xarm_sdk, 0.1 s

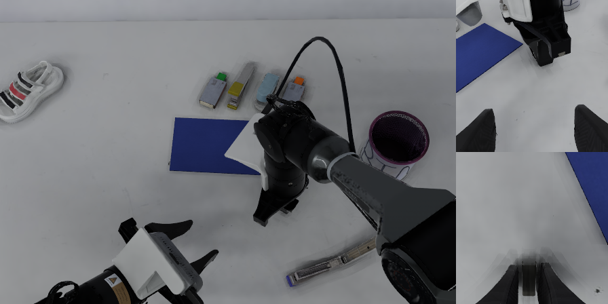R 329 -85 16, -6 -8 -100, 83 -56 0, 11. L 236 51 100, 58 -69 -43, -77 -63 -1, 48. Camera 1 8 868, 44 0 -90, -1 -100 0
right.set_servo_cartesian([328.5, -85.2, 15.8, 180.0, 5.6, 55.7])
right.set_gripper_position(108)
left.set_servo_cartesian([236.2, 51.2, 100.1, -178.2, -64.4, -52.4])
left.set_gripper_position(460)

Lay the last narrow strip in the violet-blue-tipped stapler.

right.set_gripper_position(22)
left.set_servo_cartesian([235.3, 54.0, 87.5, -179.6, -62.2, -50.6])
left.set_gripper_position(464)
